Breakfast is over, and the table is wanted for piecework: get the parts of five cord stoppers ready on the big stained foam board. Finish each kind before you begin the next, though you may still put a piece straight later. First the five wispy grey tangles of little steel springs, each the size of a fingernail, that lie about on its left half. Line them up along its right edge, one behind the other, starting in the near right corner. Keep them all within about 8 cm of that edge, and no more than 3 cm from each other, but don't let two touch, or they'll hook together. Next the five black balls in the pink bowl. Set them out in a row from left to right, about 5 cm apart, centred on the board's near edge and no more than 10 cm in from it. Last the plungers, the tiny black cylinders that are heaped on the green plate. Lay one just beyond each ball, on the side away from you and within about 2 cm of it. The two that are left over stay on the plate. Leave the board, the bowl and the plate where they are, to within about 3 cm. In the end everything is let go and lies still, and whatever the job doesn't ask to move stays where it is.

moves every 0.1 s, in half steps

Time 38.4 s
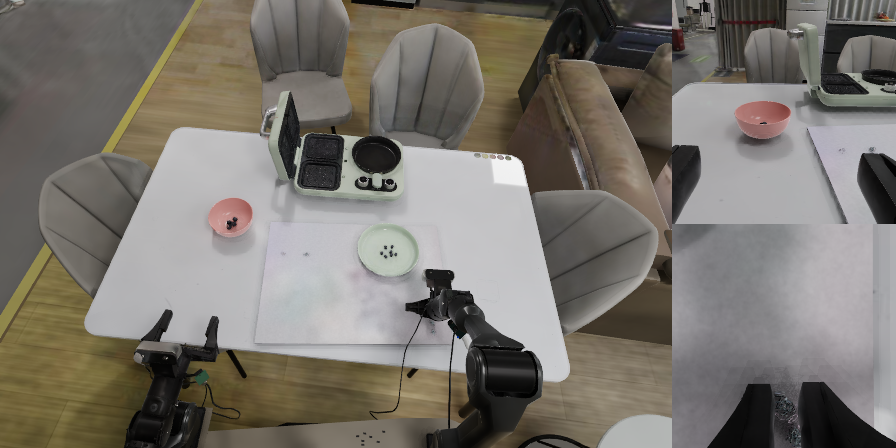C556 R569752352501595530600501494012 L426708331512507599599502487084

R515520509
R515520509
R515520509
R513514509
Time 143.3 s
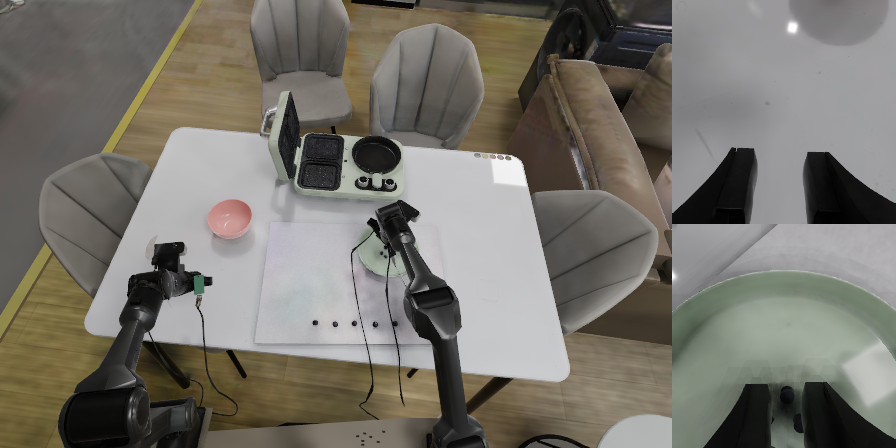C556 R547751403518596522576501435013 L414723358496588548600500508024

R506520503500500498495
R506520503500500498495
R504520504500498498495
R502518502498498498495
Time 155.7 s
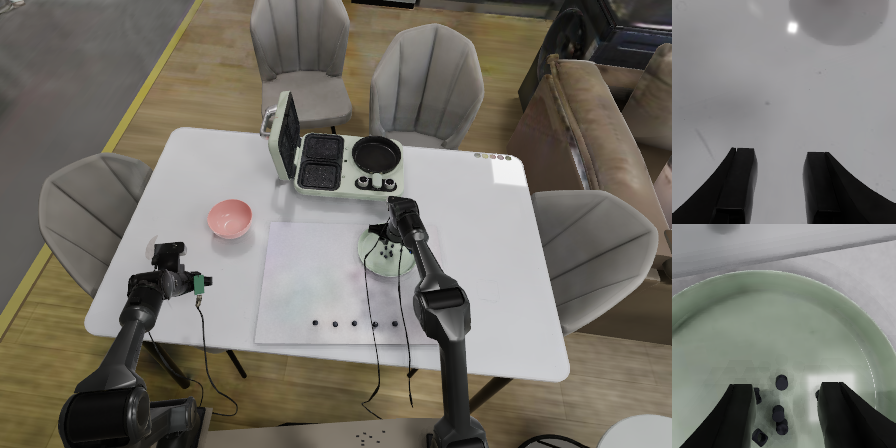C556 R548746403506597523598499481032 L413723358496588548600500508024

R495484509
R498496504
hold
R500504498
R500504498
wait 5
R503514506500500500495
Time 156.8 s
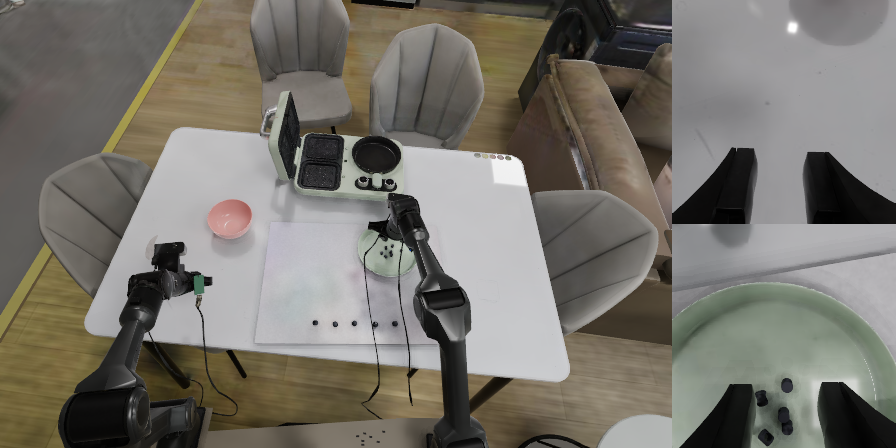C556 R547745404505597525598500481031 L413723358496588548600500508024

R503526514500500500495
R506536520500500500494
R506544522500500500494
R505538516502500500494
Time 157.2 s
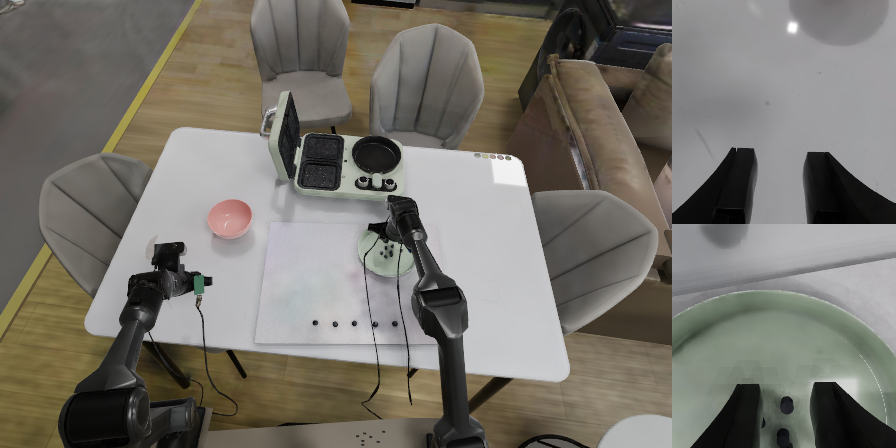C556 R548750406505597524598499481023 L413723358496588548600500508024

R503530510
R500520500
R499516492
R499510486
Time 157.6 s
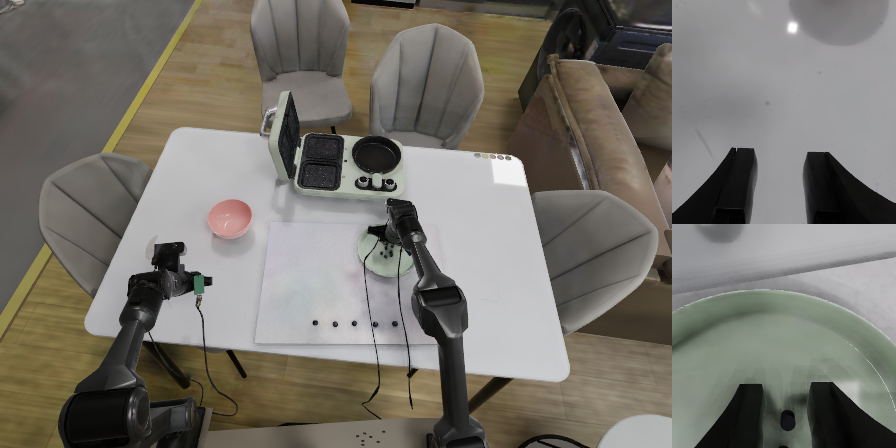C556 R548753406505597526598500482021 L413723358496588548600500508024

R499506484
R499506486
R497506490
R497506494
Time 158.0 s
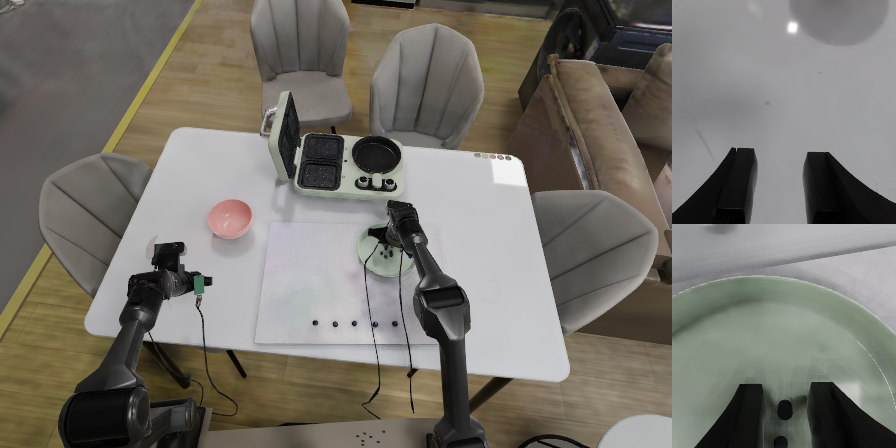C556 R548753405505596526598500482021 L413723358496588548600500508024

R498506496
R498506496498502498495
R498506496498502498495
R498506496498500500494
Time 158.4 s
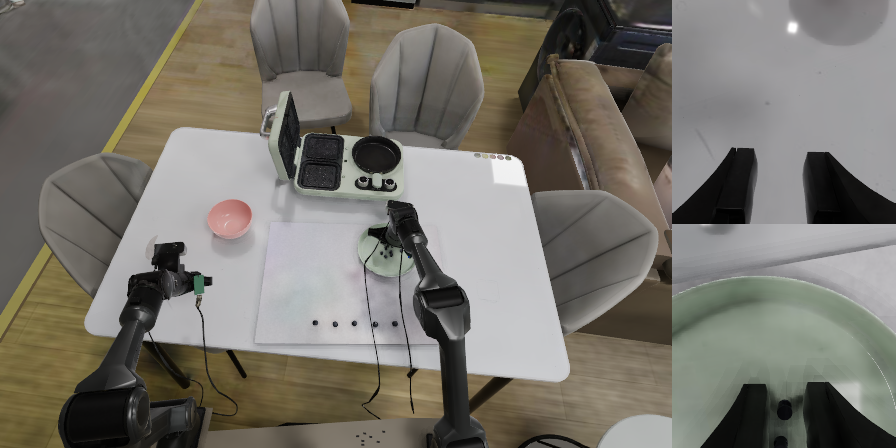C556 R548753405505596526598500481016 L413723358496588548600500508024

R500506496498500500494
R500506496498500500495
R498506496498500500495
R498504496498500500495
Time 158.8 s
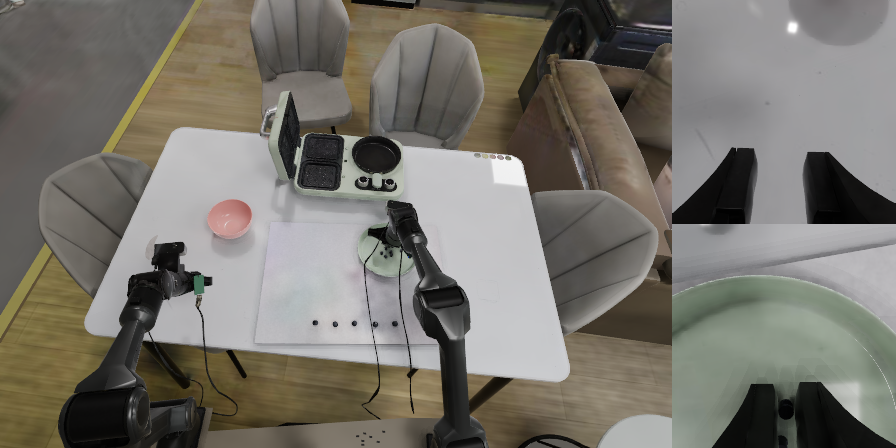C556 R548753405505596526598500481007 L413723358496588548600500508024

R500504498498500500495
R500504498498500500495
R500504498498500500495
R500504498498500500495
R500504498498500500507
R500504498
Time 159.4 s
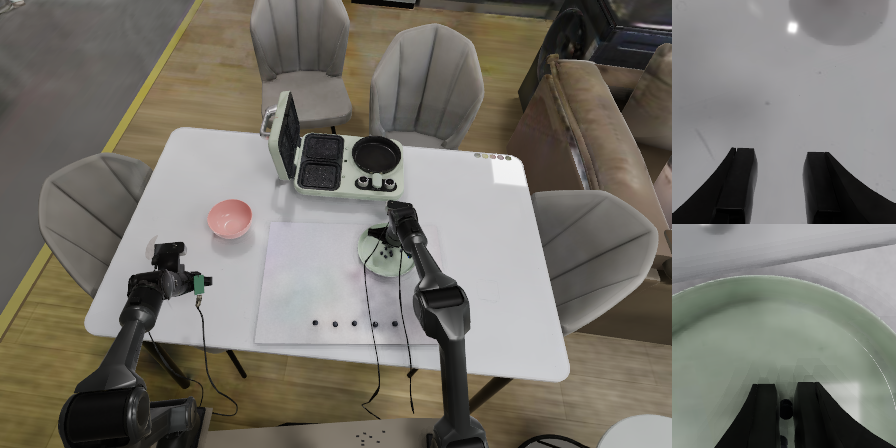C556 R548753405505596526598500481006 L413723358496588548600500508024

R500504498
hold
hold
R500504498
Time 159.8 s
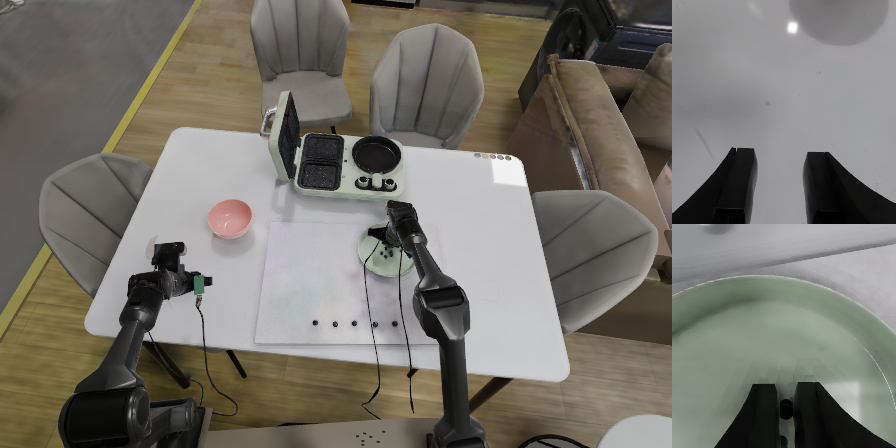C556 R548753405505596526598500481006 L413723358496588548600500508024

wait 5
R500490498
R498478498
R499454490
R499432484
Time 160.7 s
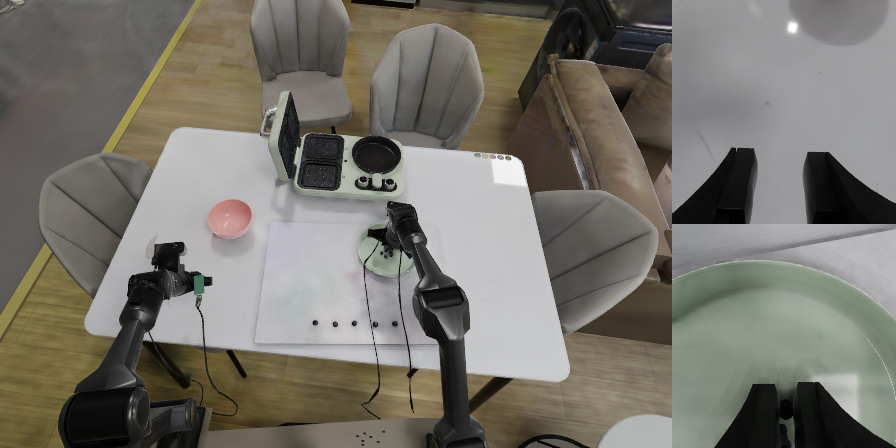C556 R548753402505597522598499480006 L413723358496588548600500508024

R499426464504494500500
R497424444506490499500
R494444410504482500500
R490462388504476502500
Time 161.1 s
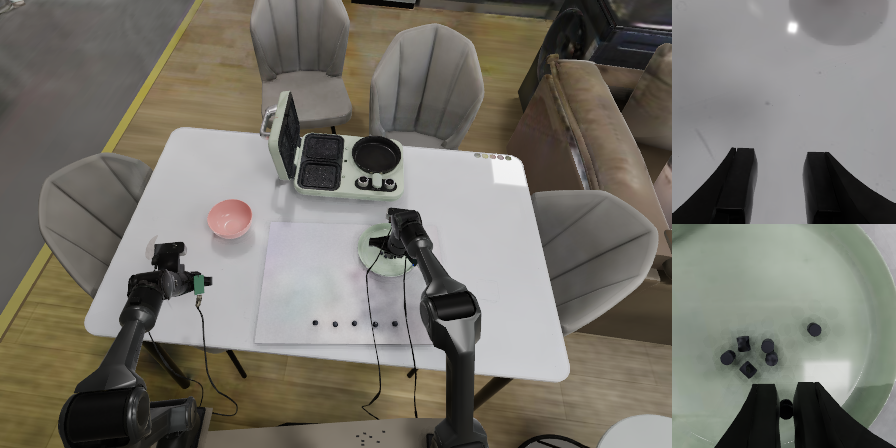C556 R548746389505598518599498486006 L413723358496588548600500508024

R488476373504472502500
R486482367504470502500
R487484379504472502500
R488488393504474502500
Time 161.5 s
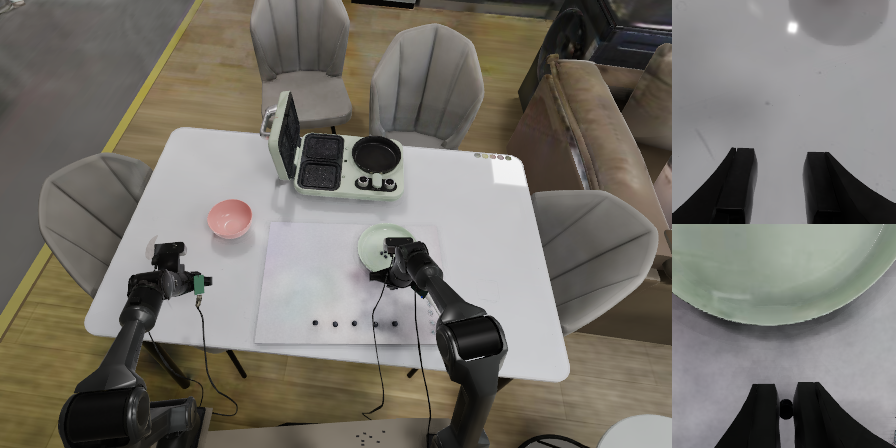C556 R546744367502599515600498500006 L413723358496588548600500508024

R490498415504480504500
R492506430504486502500
R494520456504492502500
R496530474504496502500
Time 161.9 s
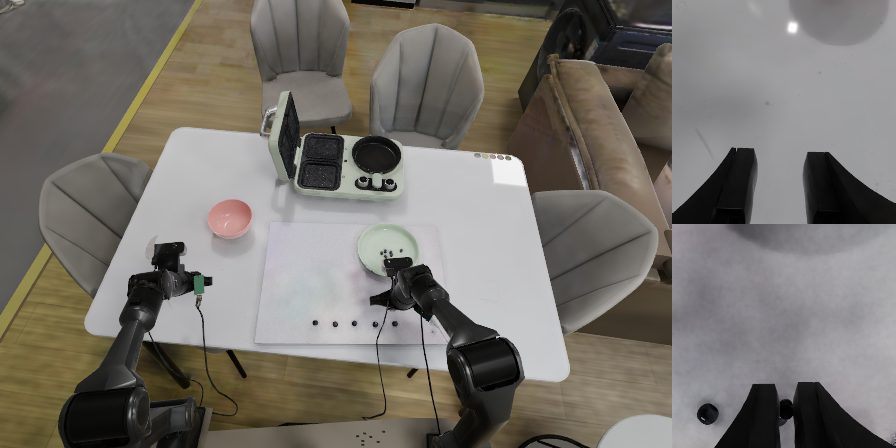C556 R545745351499599514600499509006 L413723358496588548600500508024

R497540492
R498546500
R496540504
R498536504
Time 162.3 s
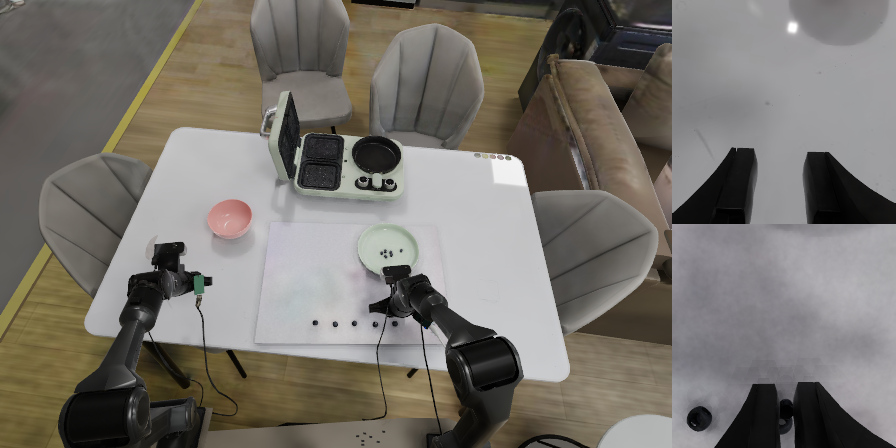C556 R545750350499599516600500510006 L413723358496588548600500508024

R498530502
R500528500
R500526498
R500524498
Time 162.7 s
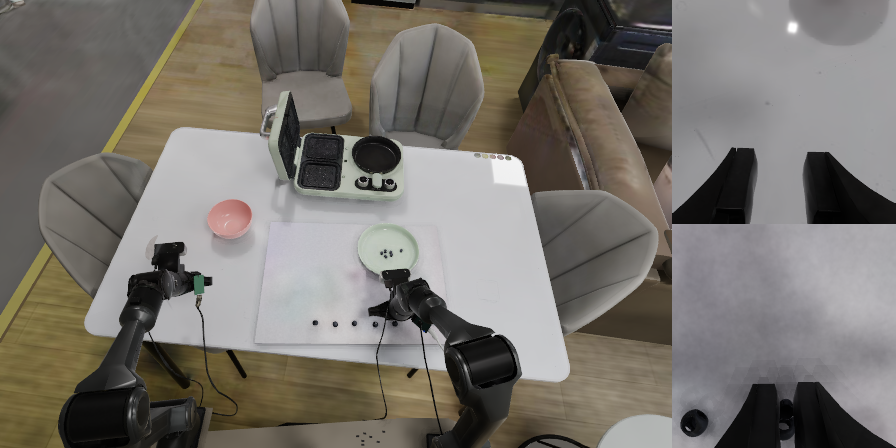C556 R544752349498599516600500510006 L413723358496588548600500508024

R500520500
R502516504
R503514506
R503512506
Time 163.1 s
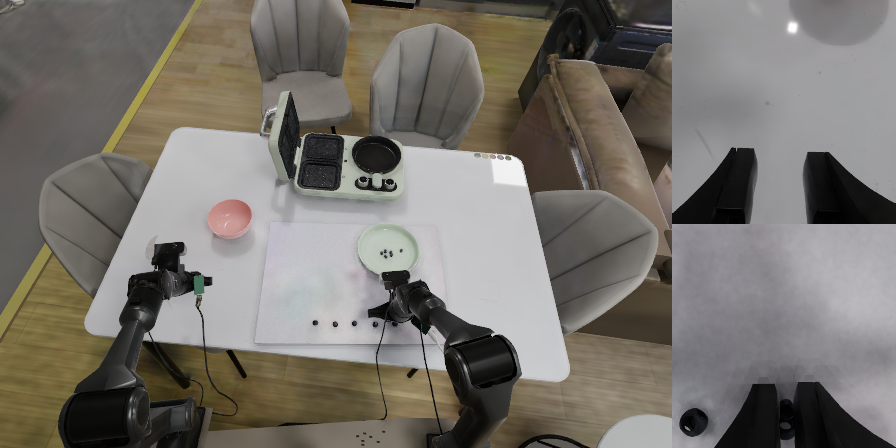C556 R544753348498599516600500510006 L413723358496588548600500508024

R503512506
R503512506
R503510506
R502506504
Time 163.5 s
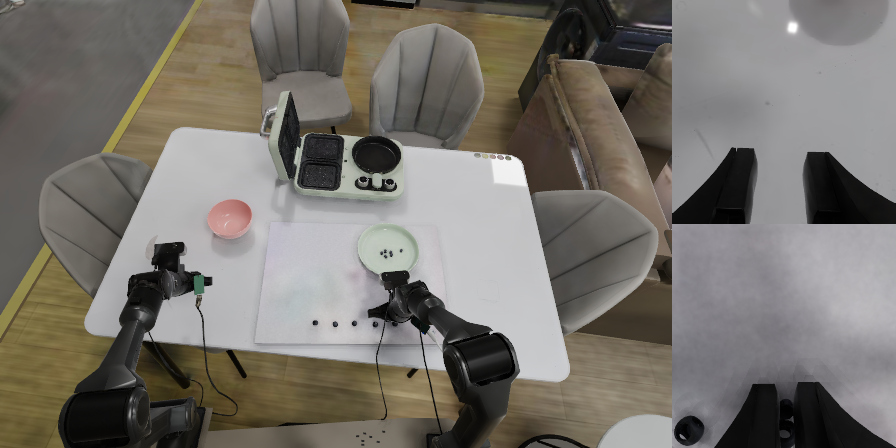C556 R544754348498599516600500510006 L413723358496588548600500508024

hold
hold
R502502502500500500514
R500502502500500500510
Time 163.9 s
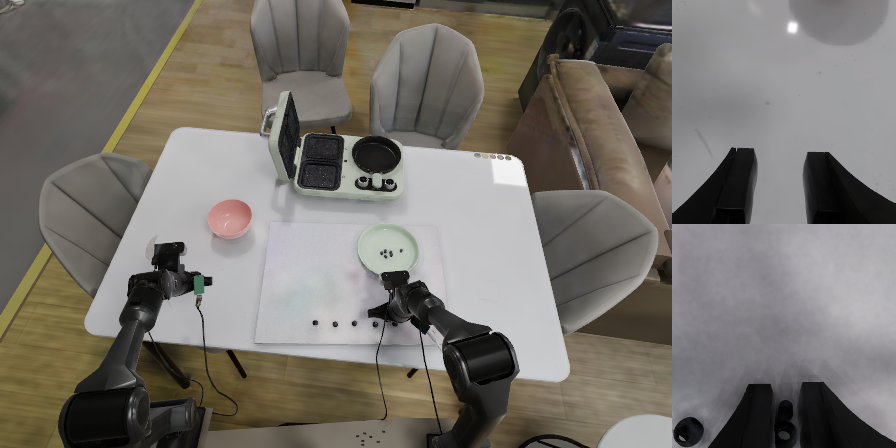C556 R544754349498599516600500510011 L413723358496588548600500508024

R500502500500500500505
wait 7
R502488500
R502478500
R503446508500502500526
